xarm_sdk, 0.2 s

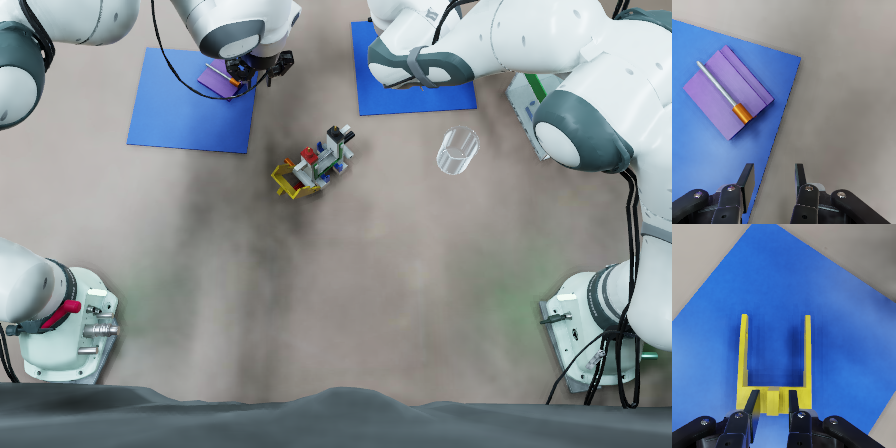R 545 -152 59, 16 -19 -97, -77 -64 0, 27. L 468 165 88, 5 15 -99, 24 -96 -14, 38. Camera -172 1 1146, 29 0 -96, 1 -100 1
right.set_servo_cartesian([545.1, -151.8, 59.2, -180.0, -14.3, -50.0])
right.set_gripper_position(258)
left.set_servo_cartesian([467.9, 164.5, 88.0, -172.1, -4.9, 13.3])
left.set_gripper_position(363)

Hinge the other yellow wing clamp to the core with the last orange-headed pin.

right.set_servo_cartesian([545.1, -152.0, 59.2, -180.0, -14.3, -50.0])
right.set_gripper_position(262)
left.set_servo_cartesian([474.4, 185.3, 91.3, -173.4, -10.3, 27.0])
left.set_gripper_position(366)
